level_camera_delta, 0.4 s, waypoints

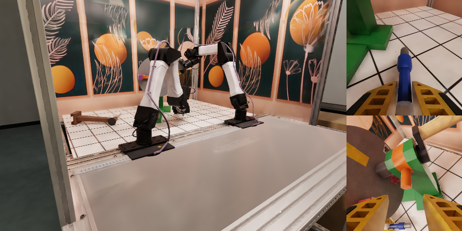R 4 52 1368, -87 43 -24, 1 50 86, 44. L 41 281 1161, -5 39 92, 100 -2 6, 16. Camera 328, 0 26 96, 100 0 0

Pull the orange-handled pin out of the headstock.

R500500500500500500499 L499508499500500500485
